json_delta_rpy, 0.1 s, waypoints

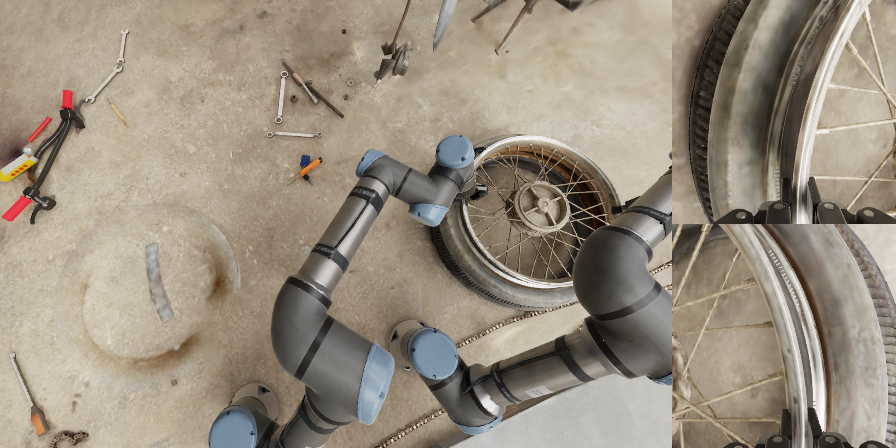R 154 -947 184, 24 35 -90, -36 -83 -42, 13. L 339 -532 184, -17 -38 -91, -36 -83 42, 13. Camera 163 -61 1051, 27 -10 -96, -35 -94 0

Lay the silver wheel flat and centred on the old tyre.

{"right": {"position": {"x": 0.0, "y": 0.2, "z": -1.7}, "rotation": {"roll": 0.0, "pitch": -0.1, "yaw": 0.0}, "grip": 0.57}, "left": {"position": {"x": 0.2, "y": 1.7, "z": -4.3}, "rotation": {"roll": 0.2, "pitch": 0.1, "yaw": 0.0}, "grip": 0.58}}
